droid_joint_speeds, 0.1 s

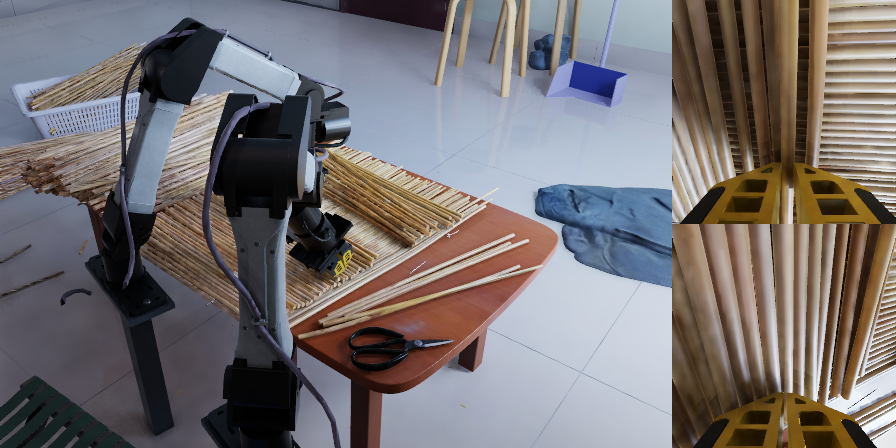R joints 46 102 57 -21 21 -53, 303 8 28, 51 3 -86, 86 9 51, 0. L joints -4 115 82 -63 1 -100, 349 205 30, -9 0 -100, 99 10 -9, 6. Camera -242 -688 671, 52 67 -53, 79 -61 0

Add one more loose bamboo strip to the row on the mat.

[0.00, 0.00, 0.00, 0.00, 0.00, 0.00, 1.00, -0.02, 0.00, -0.06, 0.09, -0.04, -0.03, 0.99]
